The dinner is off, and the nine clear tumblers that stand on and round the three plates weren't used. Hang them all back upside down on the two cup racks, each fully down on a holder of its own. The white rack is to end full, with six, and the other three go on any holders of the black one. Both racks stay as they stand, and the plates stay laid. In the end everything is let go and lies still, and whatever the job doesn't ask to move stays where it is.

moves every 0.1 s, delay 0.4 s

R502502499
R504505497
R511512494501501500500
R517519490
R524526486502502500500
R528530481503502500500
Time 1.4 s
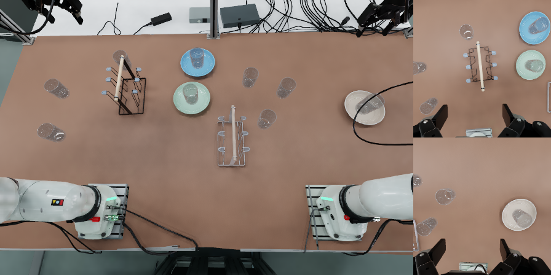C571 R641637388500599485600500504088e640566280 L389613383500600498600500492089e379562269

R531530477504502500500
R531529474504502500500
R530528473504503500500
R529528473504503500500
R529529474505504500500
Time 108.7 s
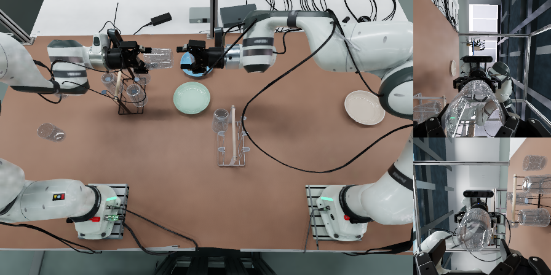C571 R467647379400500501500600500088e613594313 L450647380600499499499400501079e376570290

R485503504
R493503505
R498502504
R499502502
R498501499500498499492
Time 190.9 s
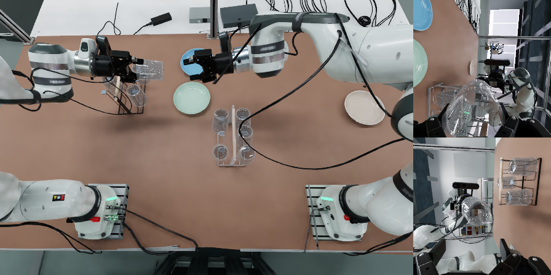C571 R474649367401513492513599499088e609581296 L441652371599517502516402505079e376565277

R485499521502506508500 L515483511506499489490
R485499521502506508500 L515482510505499489490
R485500520502505508500 L515482510505499489490
R486501519502505507500 L512483510505498490490
R488501519502504506500 L509483510506498491490
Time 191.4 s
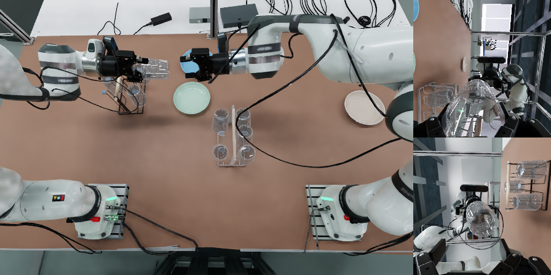C571 R471647368400507496507600498088e608583298 L446651371600510498510401505079e376567282

R490501518502504505500 L507483510506497492490
R491501518502504505500 L506482510506497492490
R492501518502504505500 L505482510505497493490
R492502517502503504500 L505482510505497493490
R492503515502503503500 L504486508504497494490
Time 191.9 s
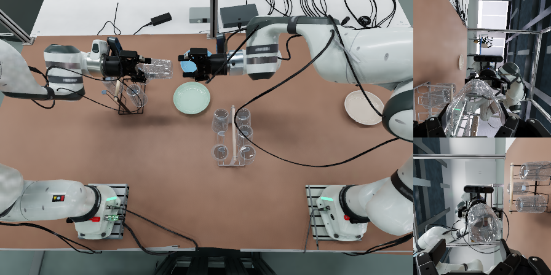C571 R470647369400504497504600498088e607584298 L448651371600506496507400505079e376568285

R494503511502502503500 L502490506503498496490
R496502507 L500495503502498498490
R498500502 L498498502
R500498499 L498500501
R501496497
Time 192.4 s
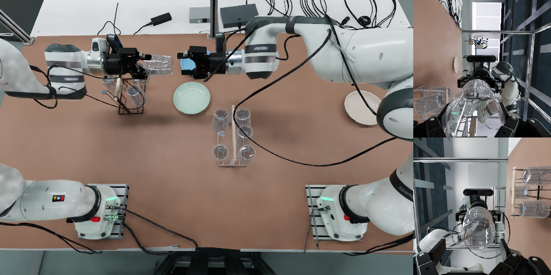C571 R468647372400501500501600499088e606585300 L450647373600502498502400501079e376568285

R502497497
R502498497
R503499497
R503499497
R503499497
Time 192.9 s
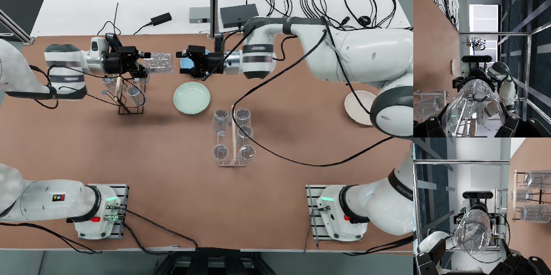C571 R467647374400499501499600500088e605587302 L450646374600500500500400499079e376568285

R503499497
R503500497
R503500497
R503501497
R503501498
R502501499
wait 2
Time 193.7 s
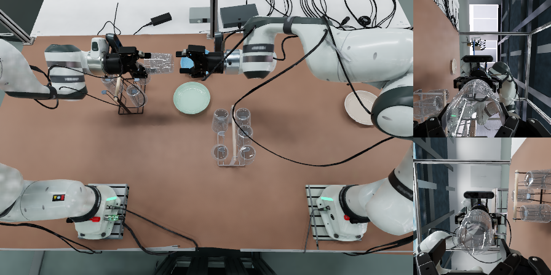C571 R467647374400499501499600500088e606587301 L450647374600500499500400500079e376568285

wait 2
R491500500
R483500501
R474500501
R466500502
R466502505
R469505508
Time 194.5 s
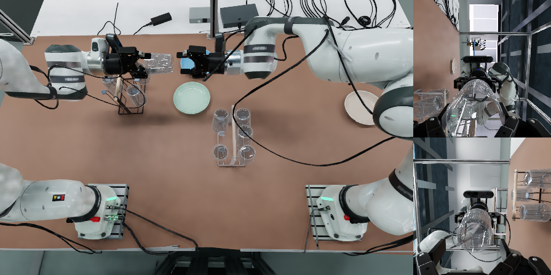C571 R467647373400500501500600500088e605587301 L450647374600500499500400500079e376568285

R477507510
R483507512
R487506512
R488505511
R489504510498501499492 L500499499
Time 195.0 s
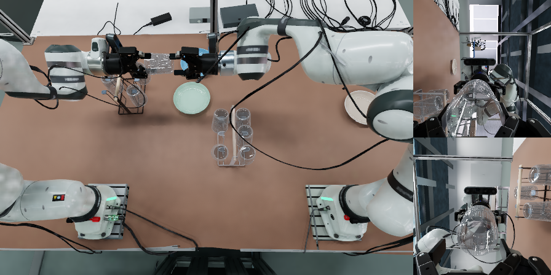C571 R461645371400499500499600502088e603588301 L450647374600500500500400500079e376568285

R489504509498501499492
R490503507498501499484 L500498499
R491501505499500500491
R494499502500500500486
R498498501500499500494
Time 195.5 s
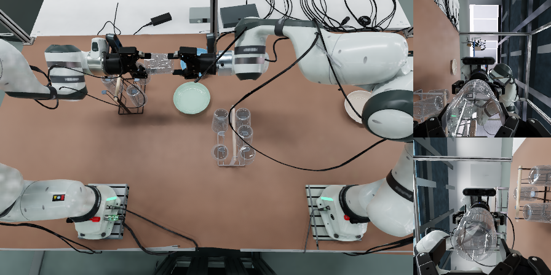C571 R460646372400500500500600501084e602590302 L450647374600500500500400500079e376568285

R501498500500499499479
R502499499500499499482 L500498498
R502499498500499499460 L500498498
R502500498500500499460 L500499498
R502500498500500499460 L501499498499501500514
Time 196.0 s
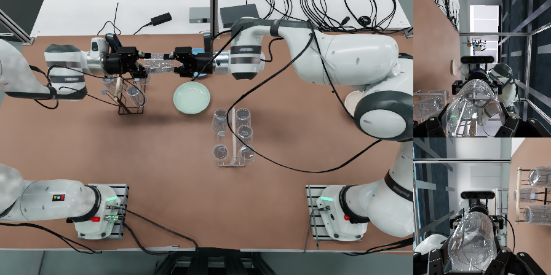C571 R457647374400499501499600499068e600593303 L450647374600501500501400500079e376568285

R502500498 L501499498499501500510
R502500498 L501499498499501500510
R502499498 L501499499499501500507
R505497498501499500490 L498501500
R508498498501498499490 L496501500
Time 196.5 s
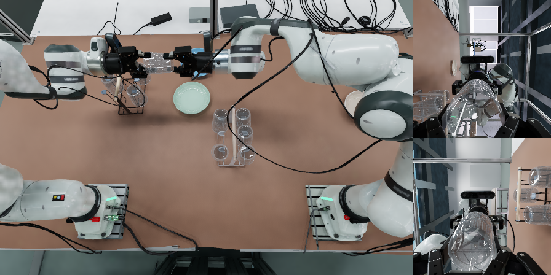C571 R457647374400500501500600500068e600593303 L450646374600500500500400499080e376567284

R516498496501495496490 L491501500
R524499495500492494490 L485501501
R531500492501488490490 L478500502
R536502488501486488490 L471500502
R538505482502483485490 L467500501
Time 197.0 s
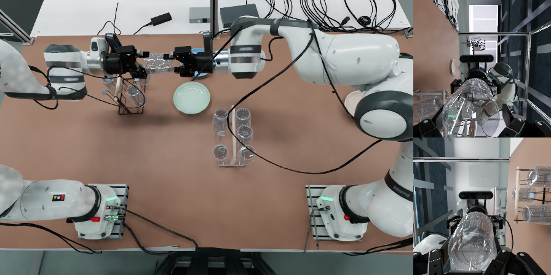C571 R457647374400502500502600500068e600592303 L450646373600500500500400499089e376567284

R537506476502481483490 L466502500
R533502472503480483490 L467505499
R530498470503481484490 L469507498499502502500
R527497469505481484490 L472508498499503502500
R525497468506481484490 L474509499499503503500
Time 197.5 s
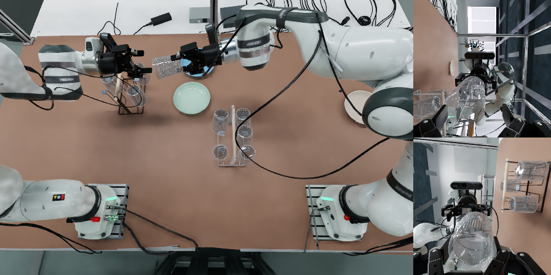C571 R467650371404521482520598504068e604589302 L443644374600498501498400499089e375567284

R523497468507481483490 L479509499499503503500
R521497468507481483490 L483509500499503503500
R521498468508482483490 L487509500499503503500
R521499468509482484490 L490509500499503503500
R522499467510483484490 L491509501499503503500
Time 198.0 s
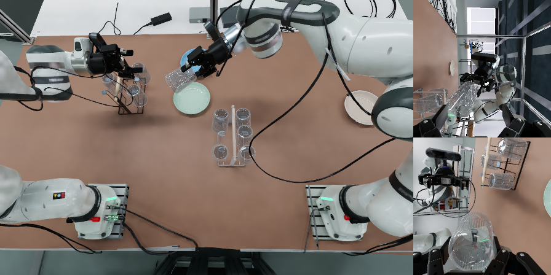C571 R477652363417543465539590517068e606585300 L436644374600498502498400499089e373567283

R524499466511483483490 L491509501499503502500
R525499465512484483490 L491509501499503502500
R526499464513484483490 L491509501499503503500
R527500462514485484490 L492508502499502502500
R529502461514486483490 L495506503
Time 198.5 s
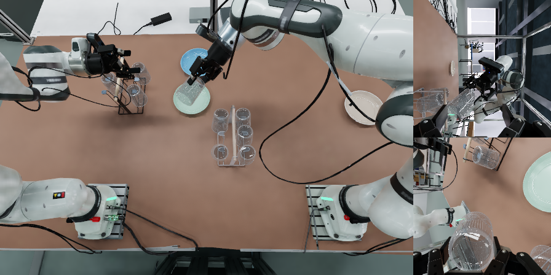C571 R486656352441568457555573541068e605582295 L434644374600498502498400500089e373567283

R533505459515487483490 L498506503
R535507458515488483490 L501505502
R537509458516489484490 L501504502
R537510459517491484490 L502502501
R530507469512494489490
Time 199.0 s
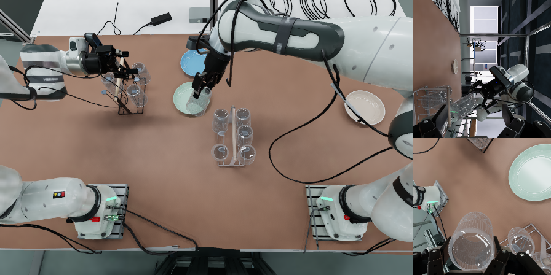C571 R493657341466588465559548565068e605578287 L432645373600501500501400500089e372567284

R528509472511495491490 L502498499
R527510477510496492490 L502498499
R527512480510496492490 L502498499
R522509482507497494490 L502499498
R519508483505498495490 L502499498
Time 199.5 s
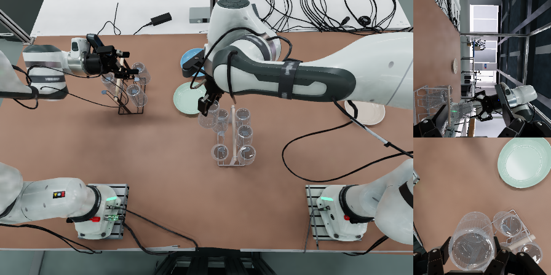C571 R500660330486597481558524578068e607572277 L432647374600500499500400501089e372568286

R518507485504498495490 L501499498
R518507487504499495490 L501499499
R516507488504499496490
R515507488503499496490
R514505489502499497490
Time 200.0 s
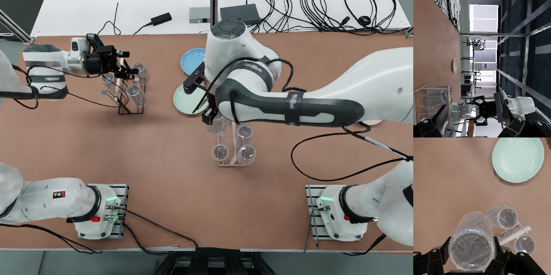C571 R505665325494600493556509582068e610569272 L432646374600500499500400501089e372568286

R515505490502499497490
R515505490502499497490
R514504491501499497490
R513502492
R512500493
